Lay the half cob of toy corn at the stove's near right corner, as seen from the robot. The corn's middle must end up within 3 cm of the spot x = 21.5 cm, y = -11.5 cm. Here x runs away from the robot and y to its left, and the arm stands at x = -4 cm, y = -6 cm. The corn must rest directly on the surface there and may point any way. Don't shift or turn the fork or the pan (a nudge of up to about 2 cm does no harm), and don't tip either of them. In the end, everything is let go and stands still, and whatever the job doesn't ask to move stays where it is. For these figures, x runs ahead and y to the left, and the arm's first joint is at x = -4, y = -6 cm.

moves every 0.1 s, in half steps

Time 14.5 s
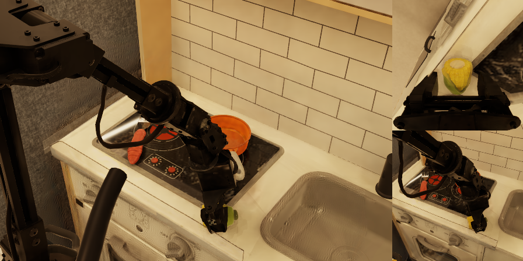C539 R506636369521598499504500600051

R482424510
R490422520505496495500
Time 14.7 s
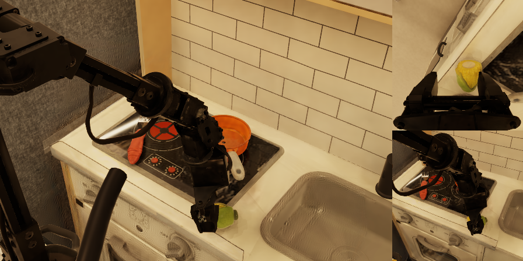C539 R503631366517598494507504600051

R491424524507496493500
R497450523509496494500
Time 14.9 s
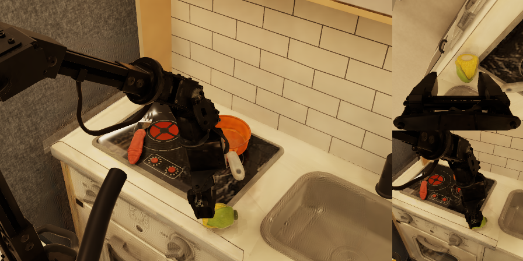C539 R502626367518598495506504600051

R500476520509496496500
R501486516505496497500
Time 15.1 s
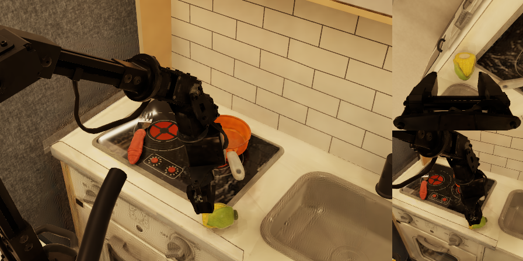C539 R502625367519598496506503600051

R501488514505496497500
R501486514505496497500
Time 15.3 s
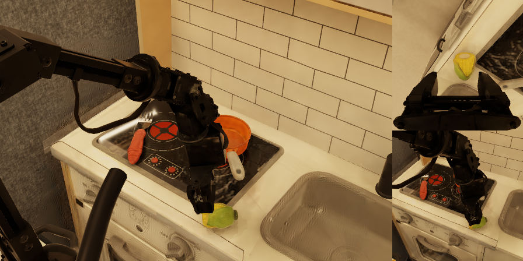C539 R502625368519598496506503600051

R501488516505496497500
R500490512
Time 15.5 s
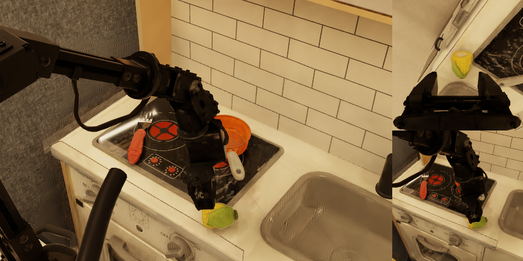C539 R502624369519598497505502600051

R499496506
R501496504
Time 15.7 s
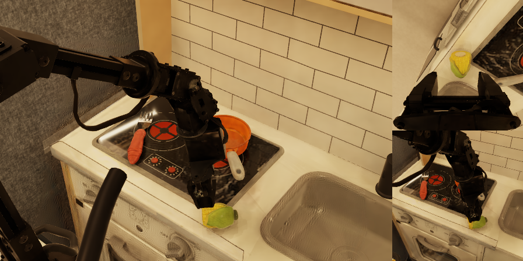C539 R502624369520598498505501600051

R501498504
R500500502
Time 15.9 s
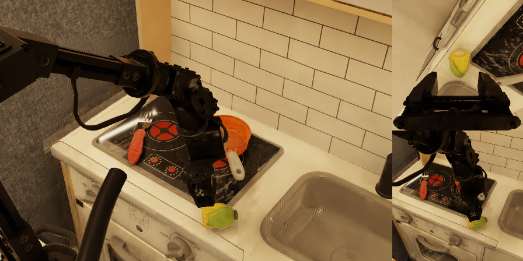C539 R502624369520598498505501600051

hold
hold
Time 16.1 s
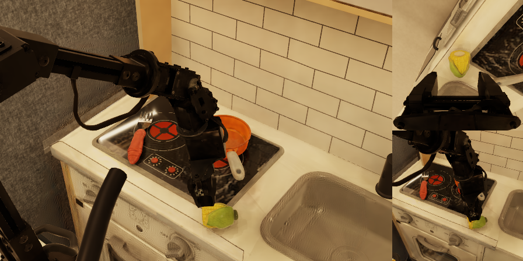C539 R502624369520598498505501600051

hold
hold
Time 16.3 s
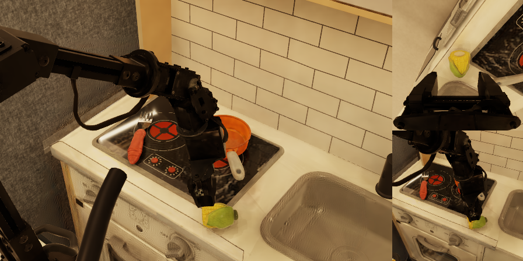C539 R502624369520598498505501600051

hold
hold
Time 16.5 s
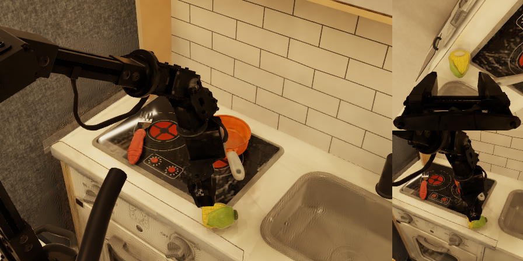C539 R502623369520598498505501600051

hold
hold
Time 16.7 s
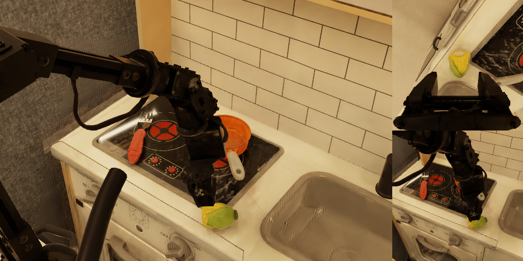C539 R502623369520598498505501600051

hold
hold
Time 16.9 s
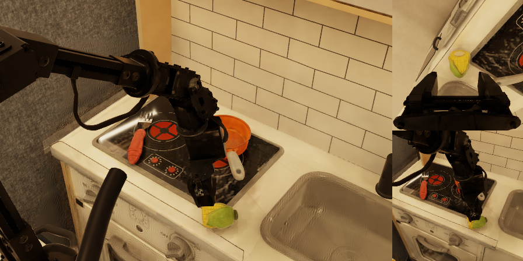C539 R502623369520598498505501600051

done
